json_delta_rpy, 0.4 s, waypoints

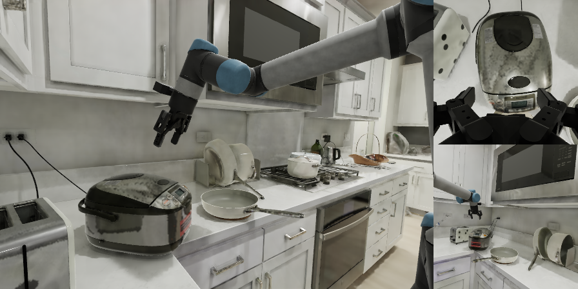R 577 317 334, 34 24 -91, 58 -82 0, 85. Camera -21 568 393, 80 -59 -9, -59 -81 3

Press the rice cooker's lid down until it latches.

{"arm": {"position": {"x": 0.1, "y": 0.2, "z": 0.5}, "rotation": {"roll": 0.0, "pitch": -0.2, "yaw": 0.0}}}
